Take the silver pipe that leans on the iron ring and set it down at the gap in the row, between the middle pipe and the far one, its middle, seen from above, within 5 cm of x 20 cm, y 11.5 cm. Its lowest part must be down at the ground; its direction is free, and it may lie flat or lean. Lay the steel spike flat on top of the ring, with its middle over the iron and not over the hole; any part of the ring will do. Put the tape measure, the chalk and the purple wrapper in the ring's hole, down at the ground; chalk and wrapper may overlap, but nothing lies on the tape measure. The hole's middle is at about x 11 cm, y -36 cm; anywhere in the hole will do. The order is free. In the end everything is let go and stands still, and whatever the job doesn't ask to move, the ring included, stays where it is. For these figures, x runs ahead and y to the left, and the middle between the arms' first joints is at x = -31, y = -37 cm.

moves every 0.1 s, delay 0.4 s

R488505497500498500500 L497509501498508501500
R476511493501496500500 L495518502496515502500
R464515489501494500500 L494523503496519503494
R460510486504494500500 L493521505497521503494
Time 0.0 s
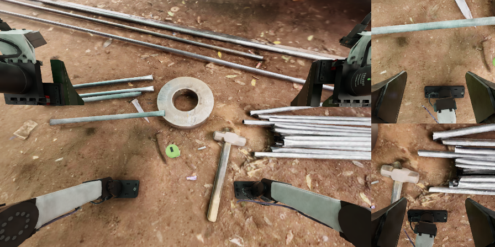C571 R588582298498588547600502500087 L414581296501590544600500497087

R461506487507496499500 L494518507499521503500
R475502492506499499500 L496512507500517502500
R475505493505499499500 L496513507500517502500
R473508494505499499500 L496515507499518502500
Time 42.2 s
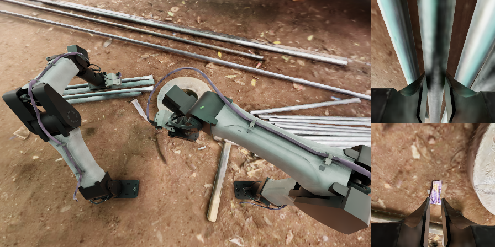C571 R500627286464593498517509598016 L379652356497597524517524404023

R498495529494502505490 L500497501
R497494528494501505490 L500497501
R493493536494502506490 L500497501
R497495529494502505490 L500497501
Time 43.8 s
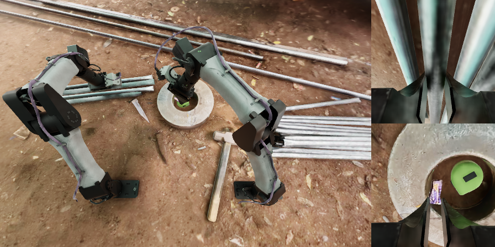C571 R493634326450586497527519594016 L380652356497597523517523404023

R491496508503501509490 L500497502
R493496505502501507490 L500497502
R493493505502501507490 L500497502
R493489505502501507490 L500497502
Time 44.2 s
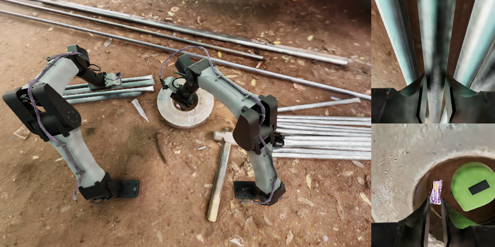C571 R494647325451587494527522594016 L380652355497597523517523404023

R494489504501501506490 L500497502
R495489503501501506490 L500497502
R495490503501501506490 L500497502
R496492502500501506490 L500497502
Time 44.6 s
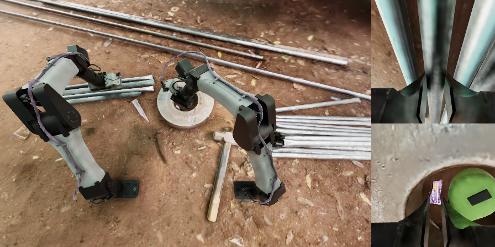C571 R493652326450586495527522594016 L380652355497597523517523404023

R495487503501501506490 L500497502
R496487503501501505490 L500498502
R496487503500501505490 L500498502
R496487503500501505490 L500498502
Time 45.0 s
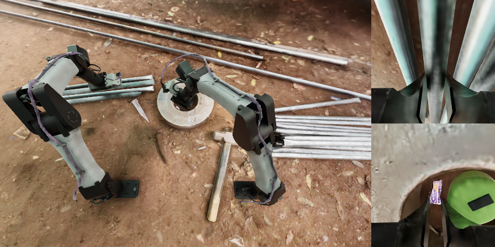C571 R493653326449586495527522594016 L380652355497597523517523404023

R496487503500501505490 L500498502
R496487503500501505490 L500498502
R496487503500501505490 L500498502
R496487503500501505490 L500498502
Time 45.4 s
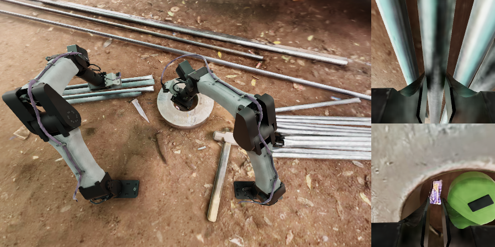C571 R493653326448586495527522594016 L380652355497597523517523404023

R497487502500501504490 L500498502
R497488502501500503490 L500498502
R498489502 L500499502
R499489502 L500499502
R499489502 L500499502
R499489502
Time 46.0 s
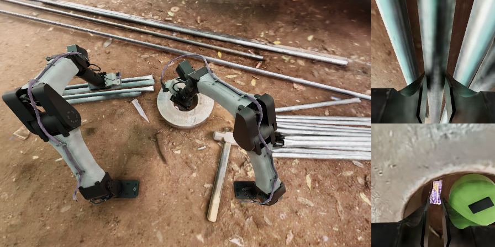C571 R492653326447584495527523594016 L380652355497597523517523404023

R499489502
R499489502
R499489502
R499489502
R499489502
R499490502
R499490502
R500492502
R500494501
R500495501
R500496501
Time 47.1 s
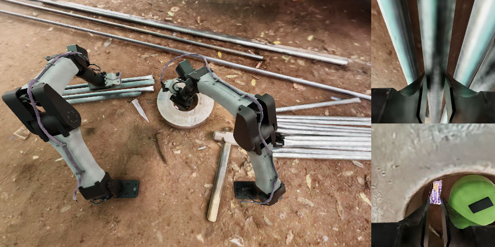C571 R491652326446584495526523594016 L380652356497597523517523404023

R500496501500500501514
R500496501500500501512
R500495501500500500510
R501495502
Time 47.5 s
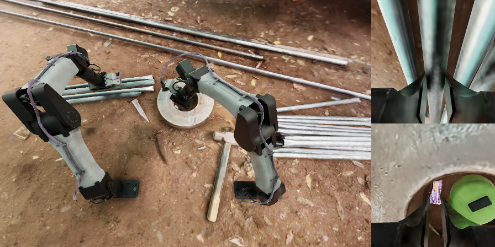C571 R491651326446584495526522594016 L380652356497597523517523404023

R502482504
R504470505
R506456505
R511453501
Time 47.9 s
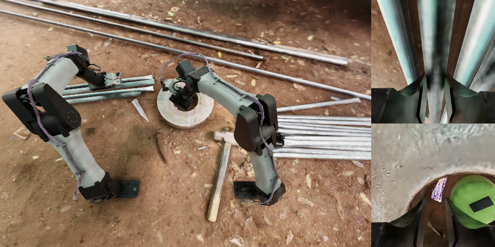C571 R491651326445583495526523594027 L380652356497597523517523404023

R518449489499495495500
R523450478500490492500
R529472462497488489500
R533488453497487487500
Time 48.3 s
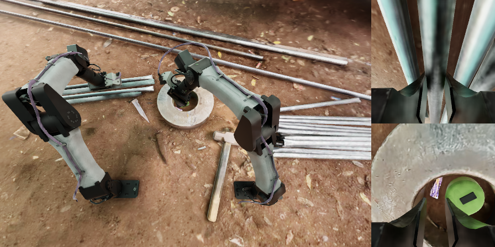C571 R489637330442581500526519595027 L380652356497597523517523404023

R535498449497488486500
R524502464499490488500
R519507467502490490500
R521513465503489490500
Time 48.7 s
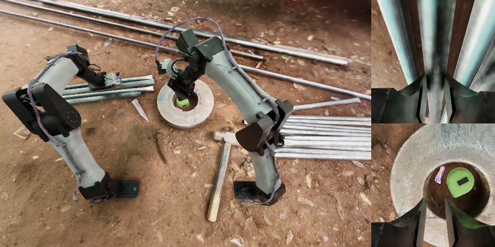C571 R495623324444583496519517597027 L380652356497597523517523404023

R526516459503488490500
R517508474506490493500
R514506478509490495500
R515509476509489494500
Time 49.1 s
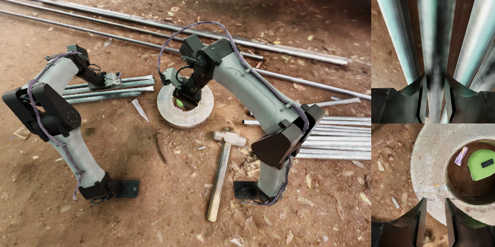C571 R502623310452587488512519597027 L380652356497597523517523404023

R520513467508488492500
R515509477507490494500
R516509478507490494506
R518511476508489494506
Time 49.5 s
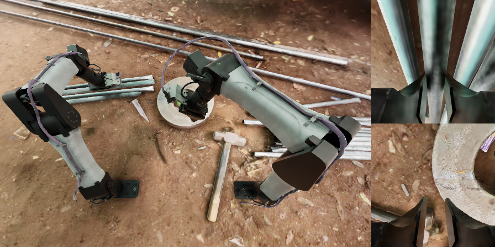C571 R507624299456589487503516599027 L380652356497597523517523404023

R522514467507488492500
R517510475507490493500
R516513478508490494500
R517520478508489493500
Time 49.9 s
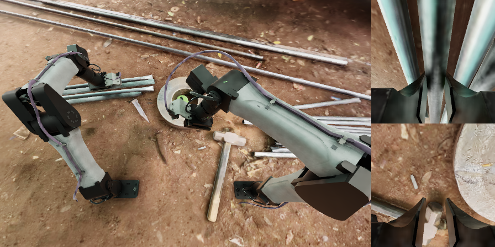C571 R512626289459590487495511599032 L380652356497597523517523404023

R520527470508488492500
R514520481507491493500
R507524495507492495500
R502528506508492495500
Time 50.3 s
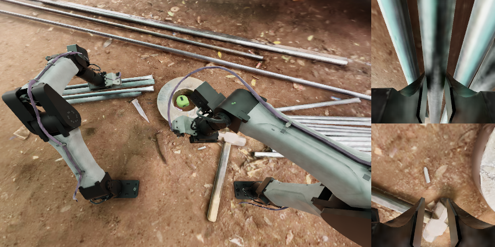C571 R517628279463592488485507599032 L380652356497597523517523404023

R502535505507492494500
R502530503506492494500
R500528506505494495500
R501527507504496494500
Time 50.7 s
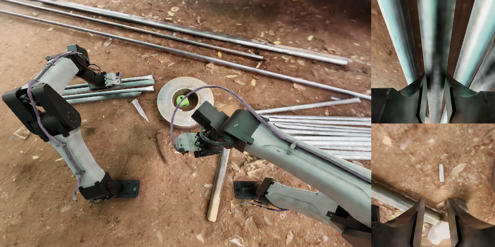C571 R520634272466593488478504597032 L380652356497597523517523404023

R502527506502497494500
R503527504501498493500
R504525503501498493500
R505524503501498493500
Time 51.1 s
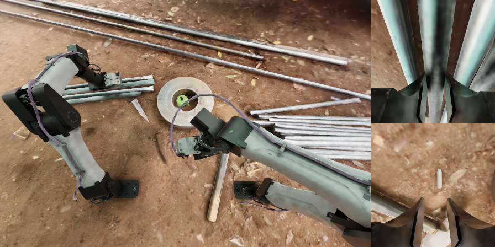C571 R518638273465593491473500596032 L380652356497597523517523404023

R505524502501498492500
R506525502500498492500
R506525501500498492500
R507522500500498492500
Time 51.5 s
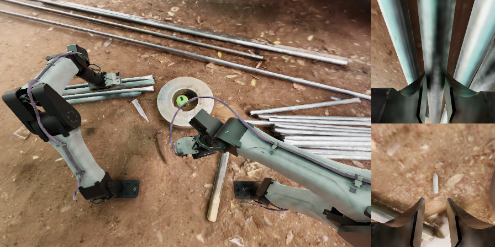C571 R517641274465593491473499596032 L380652356497597523517523404023

R508519500500498492500
R508517500500498493500
R508517499500498492500
R509517499500498492500
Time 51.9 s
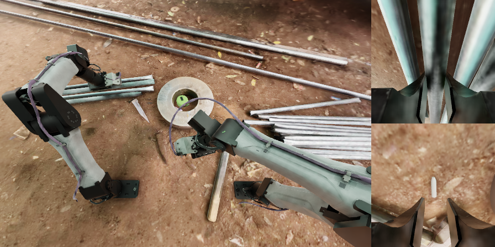C571 R517644274465593491473499596032 L380652356497597523517523404023

R509517499500498492500
R509517499500498492500
R509517499500498492500
R509517499500498492500
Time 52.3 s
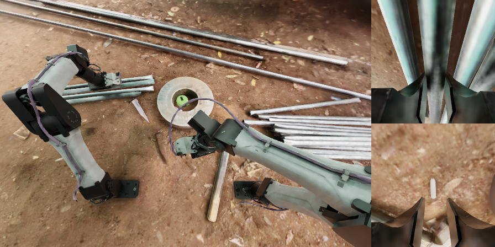C571 R516644274465593492473499596032 L380652356497597523517523404023

R509517499500498492500
R508515499500498493500
R505509499500499496500
R502503500
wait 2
R501504500
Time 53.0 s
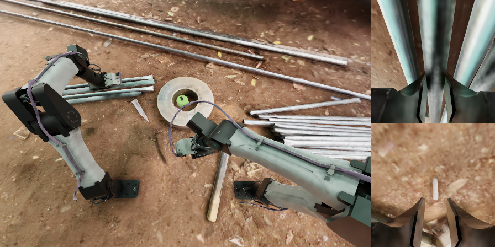C571 R518648274471595491472501596032 L380652356497597523517523404023

R502507500
R502508500
R501509501
R500510501500501499500
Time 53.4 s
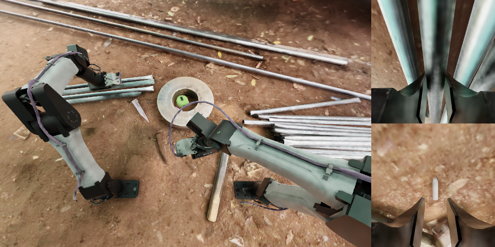C571 R518648274471595491472500596032 L380652356497597523517523404023

R500508501
R501507501
R500506501
R500507501
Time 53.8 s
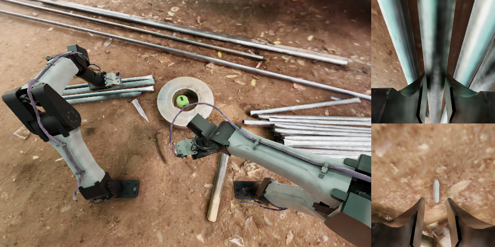C571 R519650274471595491471501596032 L380652356497597523517523404023

R501508500
R501508500
R501507500
R500507501
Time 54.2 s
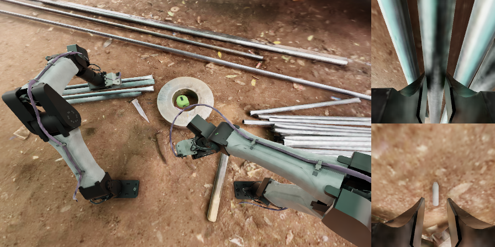C571 R519652274471595491471500596032 L380652356497597523517523404023

R500508501
R500508500
R500500500500500500500
hold
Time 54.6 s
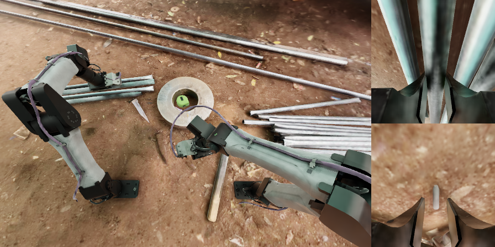C571 R519654274471595491471500596032 L380652356497597523517523404023

R500499500
R500498500
R500497500
R501496500
R501495500
R500495500
R499495501500500501468
R499495501500500500468
R499495501500500500483
R499495501500500501493
R499495501500500501493
